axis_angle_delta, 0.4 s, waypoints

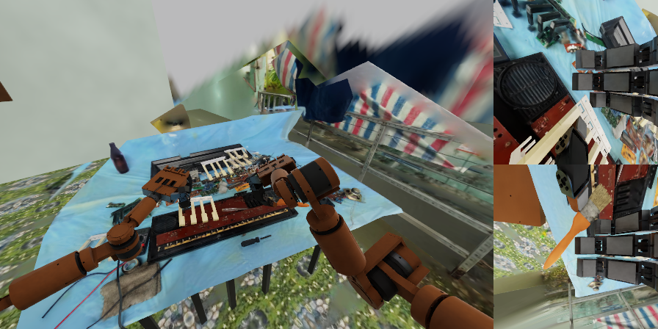R 557 -116 167, -41 -30 -86, -60 80 1, 13, tips -137 -55 128, -141 -97 114, -84 -97 111, -64 -122 100. L 662 294 69, -6 7 -100, 81 58 -1, 10, tips -137 65 123, -133 103 113, -79 99 109, -57 124 99. Base. Camera 80 0 609, 86 0 -50, 0 -100 -1

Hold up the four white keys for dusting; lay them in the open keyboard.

right position: 0.1 0.0 -0.2; rotation: -0.26 0.85 -0.46 0.2; gripper: 1.1; thumb: 0.0 0.0 0.0; index: 0.0 0.0 0.0; middle: 0.1 0.1 0.0; ring: 0.0 0.0 0.0
left position: -0.1 -0.1 -0.1; rotation: -0.33 0.82 -0.46 0.3; gripper: 0.8; thumb: 0.0 0.0 -0.1; index: 0.0 0.0 0.1; middle: 0.0 -0.1 0.0; ring: 0.0 0.0 0.0
base: 0.0 0.0 -0.1
